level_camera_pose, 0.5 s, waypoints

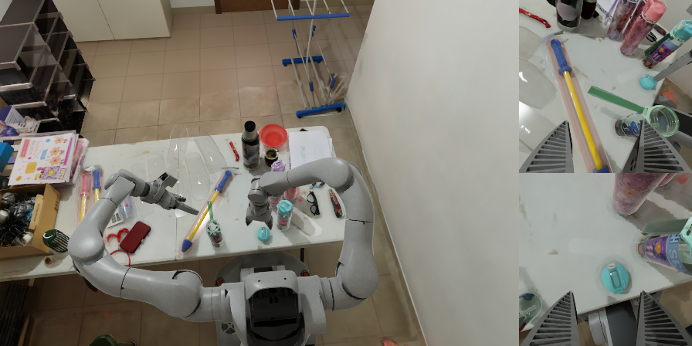R -11 1345 572, -1 100 -1, 98 1 -19, 94. L -317 1254 624, 53 84 13, 64 -30 -71, 101. Camera 1472, -1 84 54, 100 1 0
R497836393499600499598501481094 L421814406553584513564470429101

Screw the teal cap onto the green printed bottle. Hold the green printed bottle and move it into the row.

R497836393499600500598501481095 L416827401576564515542471414113
